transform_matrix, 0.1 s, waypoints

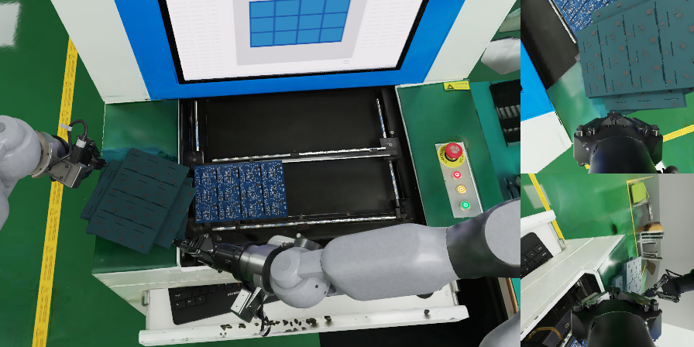R 453 174 20, 42 76 -50, 24 43 87, 0. L 638 319 24, 33 -24 -91, -75 51 -41, 0. Camera 153 32 958, 42 -4 -91, -9 -100 0
right matrix: -0.871 0.245 0.425 0.453 0.490 0.435 0.755 0.174 0.000 0.867 -0.499 0.020; gripper: 0.000
left matrix: -0.567 -0.753 0.334 0.638 -0.824 0.515 -0.237 0.319 0.007 -0.410 -0.912 0.024; gripper: 0.000

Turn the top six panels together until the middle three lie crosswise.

right matrix: -0.876 0.239 0.419 0.453 0.482 0.438 0.759 0.173 -0.002 0.867 -0.499 0.019; gripper: 0.001
left matrix: -0.560 -0.758 0.334 0.638 -0.829 0.514 -0.222 0.323 -0.003 -0.401 -0.916 0.026
